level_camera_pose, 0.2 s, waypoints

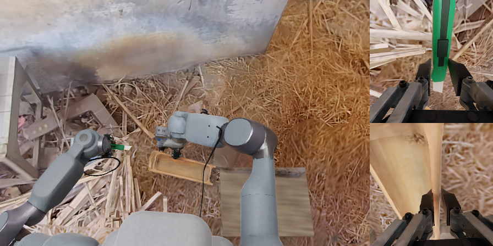R -31 1404 364, -8 99 -14, 6 15 99, 13. L -288 1344 391, 9 97 24, 5 -24 97, 24. Camera 1553, 1 94 35, 100 -1 0
R492851341492599486506515599013 L428836348509597524505476597024

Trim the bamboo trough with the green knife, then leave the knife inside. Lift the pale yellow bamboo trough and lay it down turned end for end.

R492851341492599486506514599000 L428836348508597524505475597000
